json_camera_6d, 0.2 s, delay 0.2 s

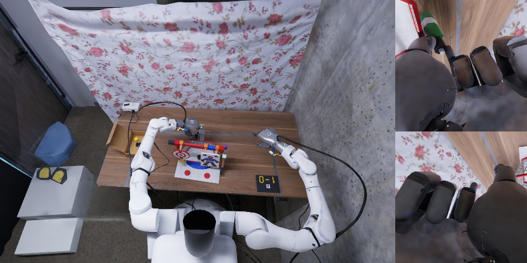R 361 51 1300, -11 17 98, 25 96 -14, 41, tips -43 -135 237, -42 -187 237, -13 -139 139, 5 -144 129, 24 -149 124. L -10 22 1521, 13 48 87, 73 -64 24, 18, tips -53 154 222, -53 181 224, -25 148 130, -6 152 122, 13 163 111. Camera 1426, -1 -57 -82
{"right": {"position": [0.361, 0.051, 1.300], "rotation": [0.962, -0.232, 0.145, 0.253, 0.957, -0.143], "gripper": 0.041, "thumb": [-0.043, -0.135, 0.237], "index": [-0.042, -0.187, 0.237], "middle": [-0.013, -0.139, 0.139], "ring": [0.005, -0.144, 0.129], "little": [0.024, -0.149, 0.124]}, "left": {"position": [-0.010, 0.022, 1.521], "rotation": [-0.671, -0.600, 0.436, 0.730, -0.639, 0.244], "gripper": 0.018, "thumb": [-0.053, 0.154, 0.222], "index": [-0.053, 0.181, 0.224], "middle": [-0.025, 0.148, 0.130], "ring": [-0.006, 0.152, 0.122], "little": [0.013, 0.163, 0.111]}}

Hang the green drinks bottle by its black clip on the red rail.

{"right": {"position": [0.361, 0.051, 1.300], "rotation": [0.962, -0.232, 0.146, 0.252, 0.957, -0.142], "gripper": 0.044, "thumb": [-0.043, -0.136, 0.237], "index": [-0.042, -0.186, 0.237], "middle": [-0.013, -0.139, 0.139], "ring": [0.005, -0.144, 0.129], "little": [0.024, -0.149, 0.124]}, "left": {"position": [-0.013, 0.028, 1.530], "rotation": [-0.672, -0.601, 0.433, 0.730, -0.636, 0.251], "gripper": 0.000, "thumb": [-0.053, 0.154, 0.222], "index": [-0.053, 0.181, 0.223], "middle": [-0.025, 0.148, 0.130], "ring": [-0.006, 0.152, 0.122], "little": [0.013, 0.163, 0.111]}}
